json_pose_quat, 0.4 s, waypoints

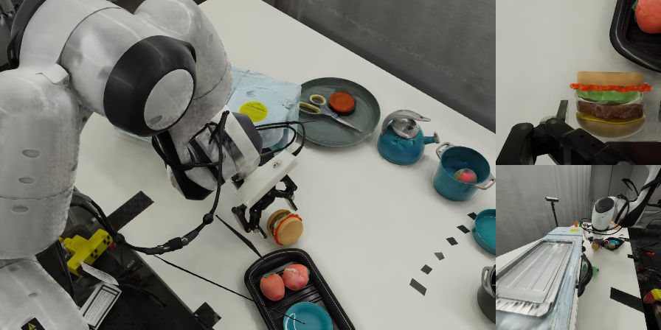R 498 -36 43, 14 -54 -83, -97 8 -22, 88. Camera 29 -393 982, 45 44 -78, 70 -72 0
{"arm": {"position": [0.498, -0.036, 0.043], "rotation": [0.130, 0.625, -0.723, 0.263], "gripper": 0.088}}

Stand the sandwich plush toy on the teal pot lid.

{"arm": {"position": [0.502, -0.041, 0.031], "rotation": [0.122, 0.630, -0.722, 0.260]}}
